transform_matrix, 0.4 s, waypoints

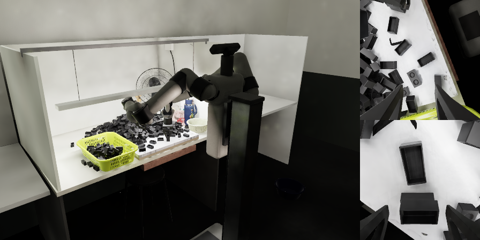R 477 -18 32, 1 0 -100, 77 -64 0, 68. L 461 178 155, -1 -47 -88, -92 34 -18, 37. Camera -848 990 753, 72 -60 -34, -64 -77 0
right matrix: 0.636 0.772 0.007 0.477 0.772 -0.636 0.002 -0.018 0.006 0.004 -1.000 0.032; gripper: 0.068
left matrix: -0.385 -0.923 -0.006 0.461 -0.815 0.343 -0.467 0.178 0.433 -0.175 -0.884 0.155; gripper: 0.037

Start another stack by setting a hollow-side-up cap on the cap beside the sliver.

right matrix: 0.638 0.770 0.009 0.478 0.770 -0.638 -0.006 -0.021 0.001 0.010 -1.000 0.060; gripper: 0.069
left matrix: -0.385 -0.923 -0.006 0.461 -0.816 0.343 -0.466 0.178 0.432 -0.175 -0.885 0.155; gripper: 0.038
